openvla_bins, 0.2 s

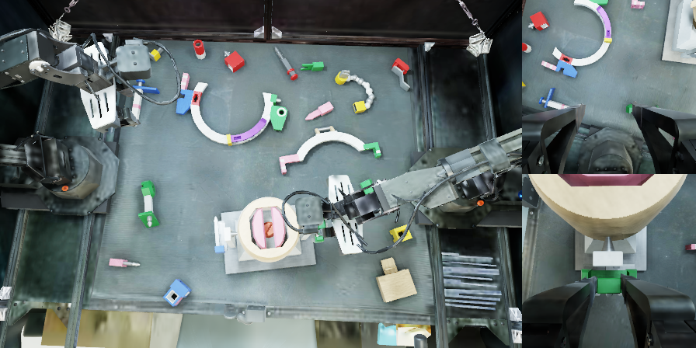R 127 105 849, -38 32 87, -11 -95 30, 21. L -248 -127 769, 33 19 93, 23 93 -27, 50. Camera 1008, 0 -27 -96

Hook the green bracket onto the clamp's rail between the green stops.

130 128 128 127 115 132 0 128 128 128 128 128 128 221
